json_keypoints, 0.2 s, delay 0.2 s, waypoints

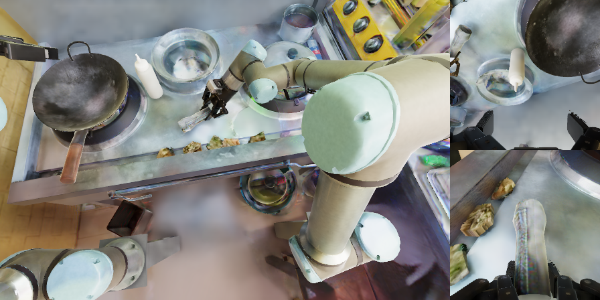R 509 34 54, -19 61 -77, 92 39 8, 41. L 498 380 427, 60 -30 -74, 45 89 0, 88. Camera 74 12 774, 35 -5 -94, -13 -99 0
{"right": {"points": [531.9, -38.4, 146.7, 481.0, 22.6, 51.8, 537.0, 46.1, 56.4]}, "left": {"points": [426.6, 416.6, 515.9, 522.8, 428.0, 426.9, 473.9, 332.1, 426.9]}}

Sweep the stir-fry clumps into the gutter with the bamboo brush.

{"right": {"points": [532.9, -42.4, 120.3, 495.8, 37.0, 37.7, 515.5, 43.9, 38.1]}, "left": {"points": [427.1, 417.0, 516.7, 523.3, 428.5, 427.7, 474.4, 332.6, 427.6]}}
